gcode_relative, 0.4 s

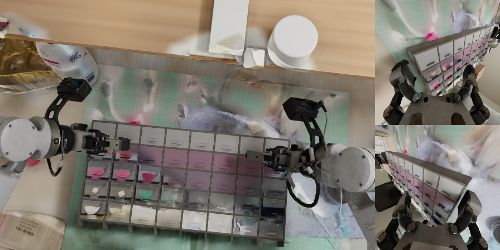R 441 -157 78, 17 62 -77, 17 -79 -60, 118. L 433 181 76, 21 -61 -77, -13 -80 59, 119. Camera 236 -13 1178, 22 3 -97, 12 -99 0

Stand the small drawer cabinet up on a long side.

T1 G91 G1 X-0.6 Y9.3 Z-6.4 A0.0 B0.0 C0.0 S118.6
T2 G91 G1 X-0.4 Y-8.9 Z-5.9 A0.0 B0.0 C0.0 S120.2
